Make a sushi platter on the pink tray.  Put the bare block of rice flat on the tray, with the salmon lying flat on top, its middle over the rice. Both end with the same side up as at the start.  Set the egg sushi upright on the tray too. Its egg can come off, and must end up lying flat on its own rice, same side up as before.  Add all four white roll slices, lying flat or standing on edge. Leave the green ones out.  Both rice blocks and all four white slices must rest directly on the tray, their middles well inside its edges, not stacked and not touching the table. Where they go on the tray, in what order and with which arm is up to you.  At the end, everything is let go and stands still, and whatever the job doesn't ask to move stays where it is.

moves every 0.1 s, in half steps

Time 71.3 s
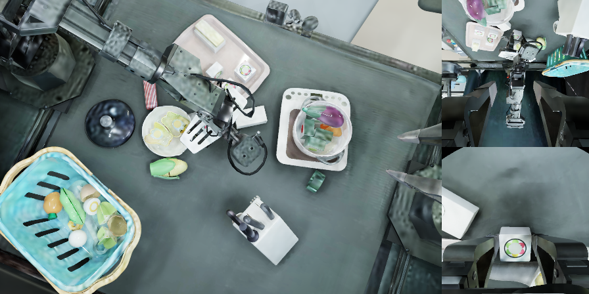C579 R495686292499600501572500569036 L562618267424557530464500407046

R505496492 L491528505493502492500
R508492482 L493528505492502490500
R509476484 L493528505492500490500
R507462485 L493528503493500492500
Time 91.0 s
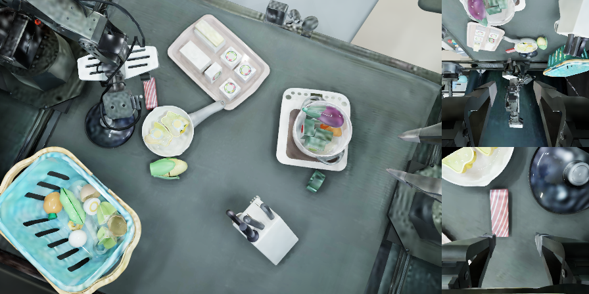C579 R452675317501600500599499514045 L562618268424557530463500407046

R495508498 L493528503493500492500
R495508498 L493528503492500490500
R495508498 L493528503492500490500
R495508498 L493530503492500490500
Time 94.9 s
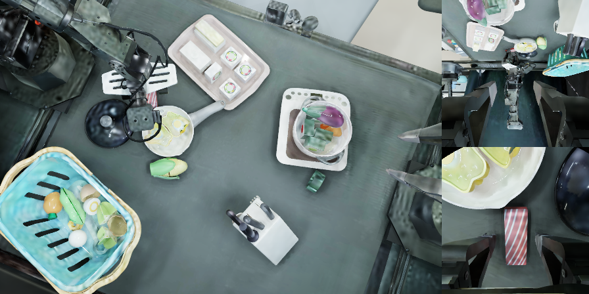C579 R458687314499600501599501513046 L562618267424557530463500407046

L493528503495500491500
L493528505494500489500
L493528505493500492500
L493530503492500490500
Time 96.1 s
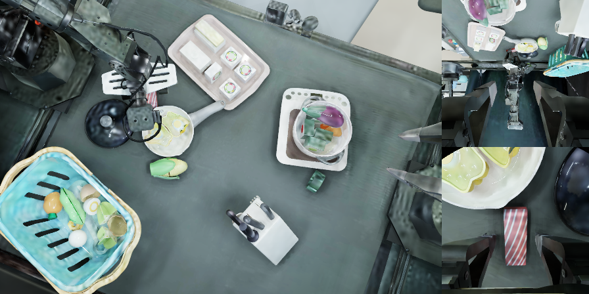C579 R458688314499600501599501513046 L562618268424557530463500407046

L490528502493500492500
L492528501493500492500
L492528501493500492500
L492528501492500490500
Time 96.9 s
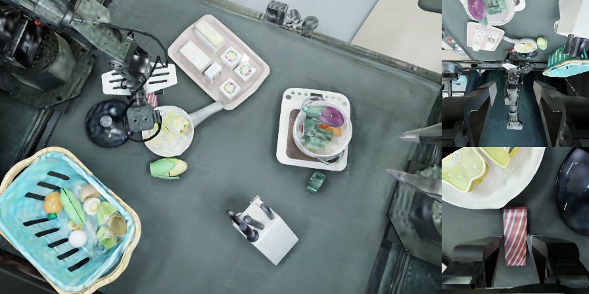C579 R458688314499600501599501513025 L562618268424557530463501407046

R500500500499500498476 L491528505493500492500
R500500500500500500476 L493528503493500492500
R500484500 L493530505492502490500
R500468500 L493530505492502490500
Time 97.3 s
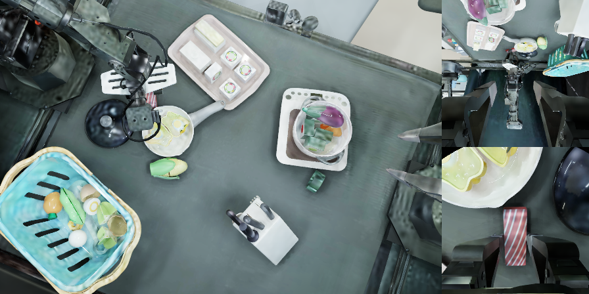C579 R457687315498600501599502513025 L562618268424557530463501407046

R507438502499498498490 L493530503492500490500
R516416502499496496490 L492528501493500492500
R550422530499472496490 L493528503492500490500
R582438557499448496490 L491528504493500492500
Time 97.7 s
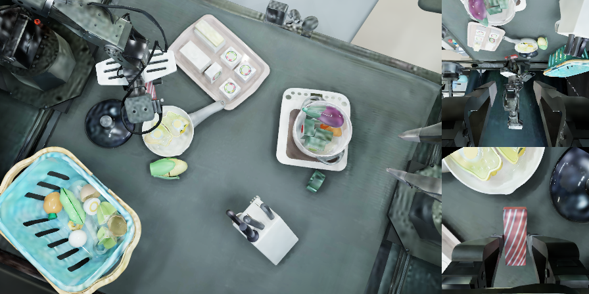C579 R459677316498600501598502517025 L562618268424557530463501407046

R614468585499426496490 L493530503492500490500
R629492598499418498490 L491528504493500492500
R613516588499430498490 L491528504493500492500
R591526570501444497490 L493528503493500492500
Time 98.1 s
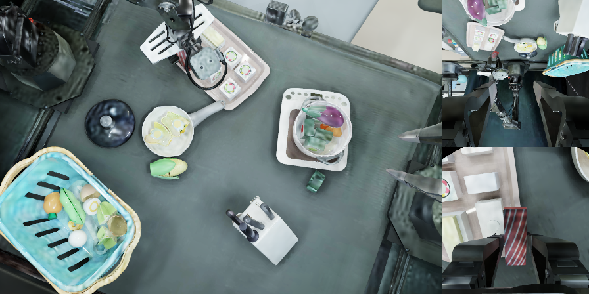C579 R480675333498600500577502564025 L562618267424557530464500407046

R557526536501470497490 L493528505493500492500
R532522516501488497490 L493528505494500489500
R517512504 L494530507494502489500
R514504503 L493530505492502490500
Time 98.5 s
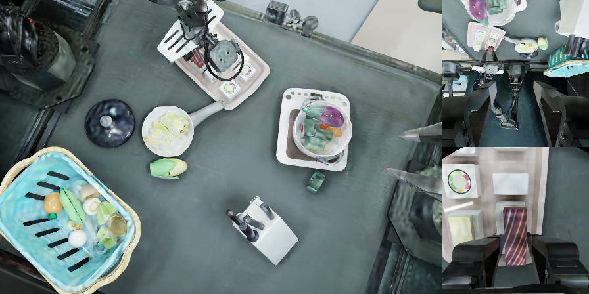C579 R484680336497600500571502571025 L563618268424557531463501407046

R511500502 L490528502493500492500
R511496502 L490528502493500492500
R511494502 L490528502493500492500
R511494502 L492528501493500492500
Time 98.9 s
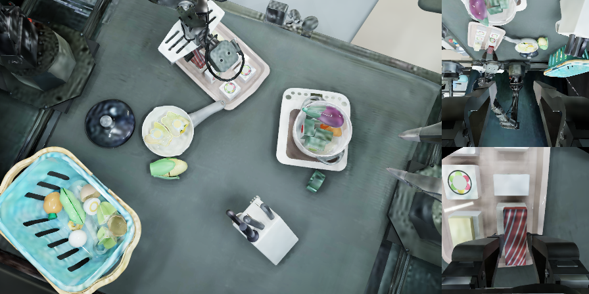C579 R484680336498600500571502571025 L562618268424557531463501407046

R509496501 L490528502493500492500
R511494502 L490528502491500493500
R511494502 L492528501491500493500
R509496501 L493528503492500490500
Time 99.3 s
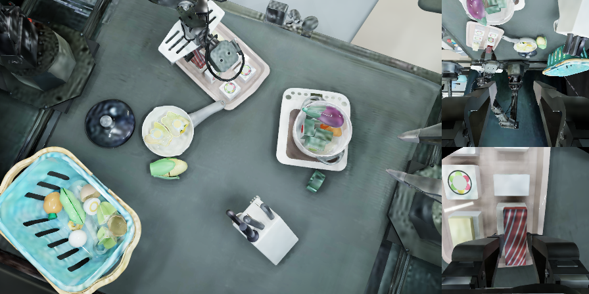C579 R484680336498600500571502571025 L562618267423557530464500407046

R509494501 L493530505494500489500
R511494502 L493528505495500491500
R510494503 L493528505493500492500
R509494501 L493528505493500492500
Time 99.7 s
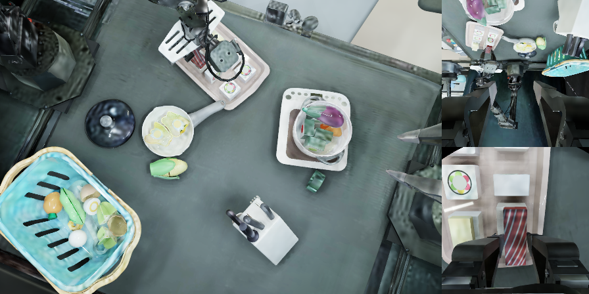C579 R484680336498600500571502571025 L562618267423557530464500407046

R511494502 L493528505492502490500
R511494502 L493530505492502490500
R509494501 L491528504493500492500
R511494502 L491528504493500492500
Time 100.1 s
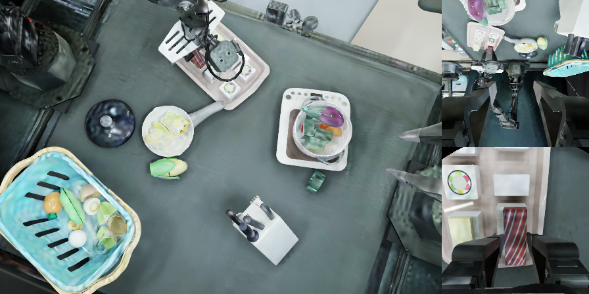C579 R484680336497600500571502571025 L562618268424557530463500407046

R511494502 L491528504493500492500
R509494501 L493528503492500490500
R509492501 L493528503492500490500
R511494502500502496514 L491528504493500492500
R510494503500500496511 L491528505493500492500
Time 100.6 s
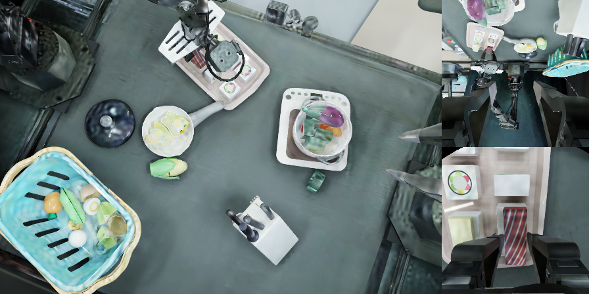C579 R484680336498600500571502571030 L562618267424557530464500407046

R509494501500500496509 L491528505493500492500
R507494502 L491528505493502492500
R507494502 L493528505492502490500
R507494502 L493530505494502489500
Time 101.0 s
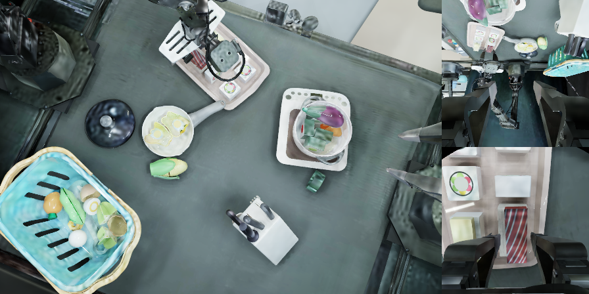C579 R485680336498600500571501571034 L562618268424557530463500407046

R505486502 L493528503493500492500
R505478502 L490528502493498492500
R496462501499502496508 L491528504493500492500
R487448501497502493508 L493528505493502492500
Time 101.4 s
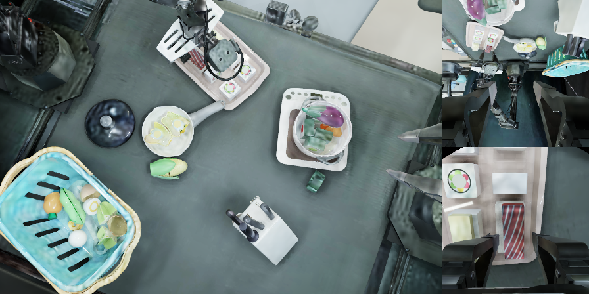C579 R483678335498600500571502571039 L562618267424557530464500407046

R452430499492500486521 L493528505493502492500
R419420496487500483517 L491528505493500492500
R395408495484500480515 L493528503492500490500
R380404494482500481507 L493528505493502492500
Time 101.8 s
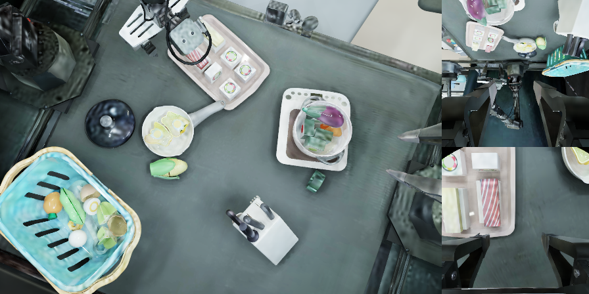C579 R469664334507599492571501570062 L562618267424557530464500407046

R382408494482498481500 L493528505492502490500
R386416492483498483500 L491528505493500492500
R416440493487500488500 L491528504493500492500
R445460495491500493500 L491528504493500492500
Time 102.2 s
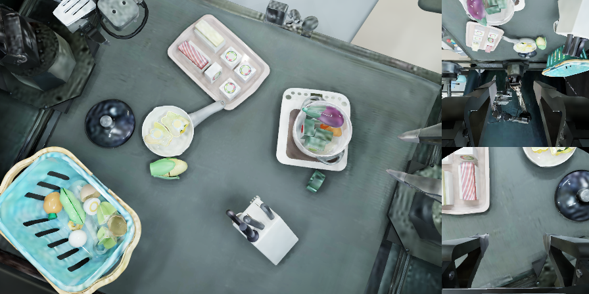C579 R451650333517597483571500570063 L562618267424557530464500407046

R473482495495500498500 L493528505492502490500
R490494497 L493528505492502490500
L491530505493500492500
L491528504493500492500
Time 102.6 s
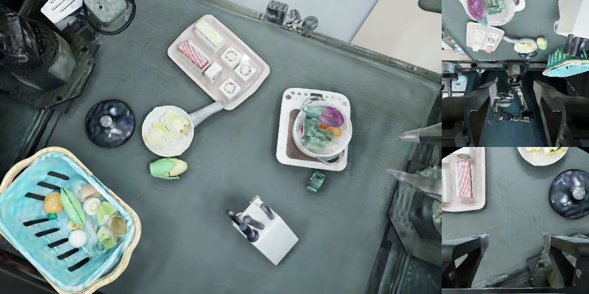C579 R448649333518597482571500571063 L562618267424557530464500407046

L491528504493500492500
L493528505492502490500
L493528505492502490500
L493530503492500490500
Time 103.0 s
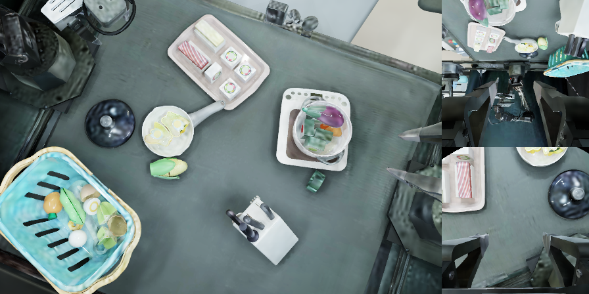C579 R448649333518597482571500570063 L563618268424557530463500407046

L490528502493500492500
L490528502493500492500
L490528502493500492500
L490528502493500492500
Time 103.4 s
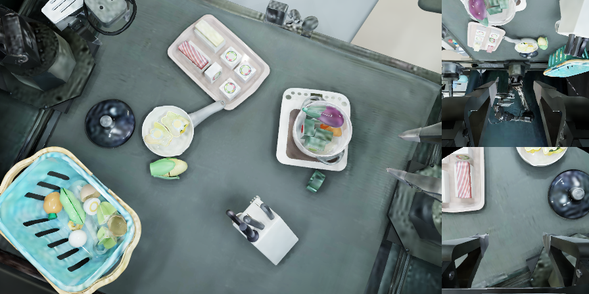C579 R448649333517597482571501570063 L562618268424557531463501407046

L491528504493500492500
L492528501493500492500
L492530501492500490500
L493530503492500490500
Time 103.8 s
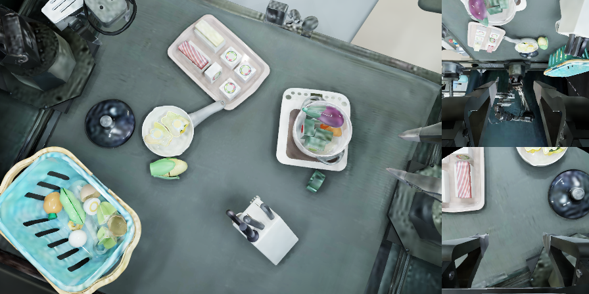C579 R448649333517597482571501571063 L562618268424557531463501407046

L492528501493498492500
L492528501493500492500
L493530505492500490500
L493528505492500490500
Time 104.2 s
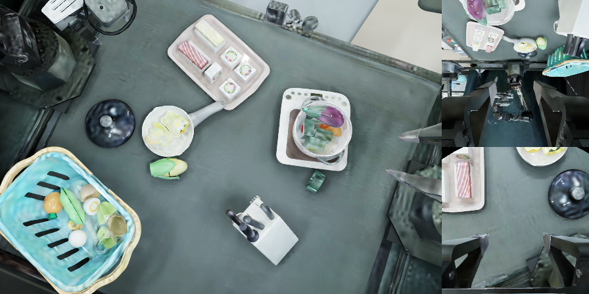C579 R448649333517597482571501571063 L562618267424557530464500407046

L493528505493500492500
L492530507493502492500
L491528505493502492500
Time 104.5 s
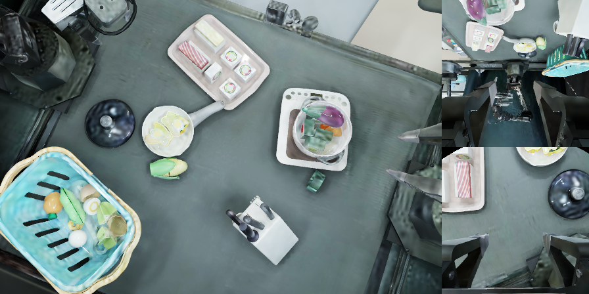C579 R448649333517597482571501571063 L562618267423557530464500407046

done
